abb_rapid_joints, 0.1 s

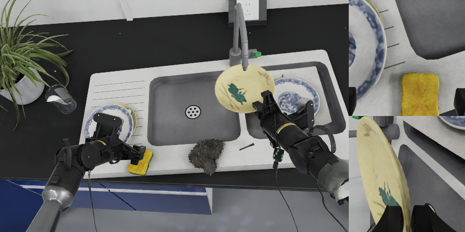R joints 25 95 -55 0 -4 92, 422 -97 161, 79 36 -50, -45 -22 -87, 5. L joints 0 76 -51 -13 40 23, 320 264 148, 51 -15 -85, -26 -96 1, 78. Camera 19 -8 855, 48 17 -86, 7 -98 -16
T_ROB_R: MoveAbsJ [25.1,94.8,-55.2,-0.3,-3.8,92.0], vmax, fine, tool0;
T_ROB_R: g_MoveTo 5.1;
T_ROB_L: MoveAbsJ [0.0,76.2,-50.8,-13.2,40.4,22.5], vmax, fine, tool0;
T_ROB_L: g_MoveTo 78.1;

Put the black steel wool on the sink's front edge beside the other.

T_ROB_R: MoveAbsJ [24.6,95.5,-56.1,-0.7,-3.9,92.0], vmax, fine, tool0;
T_ROB_R: g_MoveTo 0.0;
T_ROB_L: MoveAbsJ [9.1,88.4,-68.9,-10.6,52.4,28.9], vmax, fine, tool0;
T_ROB_L: g_MoveTo 91.4;
